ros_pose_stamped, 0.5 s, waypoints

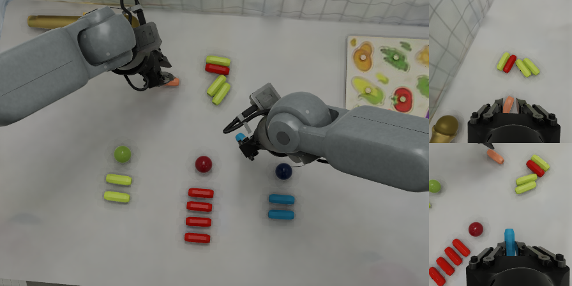R 418 -54 82, 9 23 -97, 68 -73 -11, 18. L 555 114 81, 19 -32 -93, -92 -38 -6, 26. Camera 118 -16 1331, 23 2 -97, 9 -100 0
right_pose: {position: {x: 0.4182, y: -0.0536, z: 0.0819}, orientation: {x: -0.925, y: -0.357, z: -0.086, w: 0.094}}
right_gripper: {position: 0.0177}
left_pose: {position: {x: 0.5548, y: 0.1135, z: 0.0809}, orientation: {x: 0.814, y: -0.550, z: 0.172, w: 0.078}}
left_gripper: {position: 0.0263}

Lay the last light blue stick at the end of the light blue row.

right_pose: {position: {x: 0.2761, y: -0.1309, z: 0.0744}, orientation: {x: -0.723, y: -0.672, z: 0.026, w: 0.160}}
right_gripper: {position: 0.0000}
left_pose: {position: {x: 0.5145, y: 0.0437, z: 0.0843}, orientation: {x: 0.935, y: -0.297, z: 0.194, w: -0.008}}
left_gripper: {position: 0.0266}
